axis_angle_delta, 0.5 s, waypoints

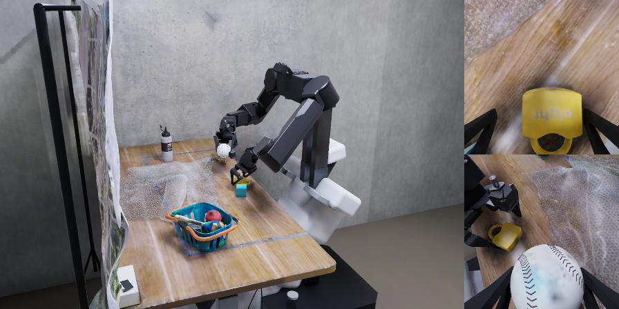R 317 -159 138, 39 69 -61, 87 -50 -1, 71. L 292 -11 33, 27 -34 -90, -80 -59 -1, 98. Camera 947 1686 824, -32 -88 -34, -94 34 0

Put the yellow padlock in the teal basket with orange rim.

right position: 0.0 0.0 0.0; rotation: 0.90 0.28 0.34 0.1; gripper: 3.0
left position: -0.8 -0.6 -0.7; rotation: 0.14 0.90 -0.41 1.0; gripper: 10.0
